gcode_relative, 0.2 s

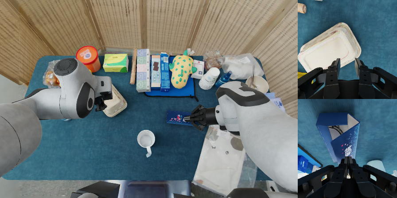R 464 -152 77, -2 69 -72, -100 -1 1, 1. L 473 262 128, 4 -6 -100, -95 -30 -2, 31. Camera 242 10 845, 36 5 -93, 15 -99 0

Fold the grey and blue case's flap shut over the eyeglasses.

T1 G91 G1 X7.4 Y-0.1 Z-6.5 A0.0 B0.0 C0.0 S0.0
T2 G91 G1 X-2.1 Y31.4 Z-9.7 A-3.7 B-1.1 C11.6 S36.7
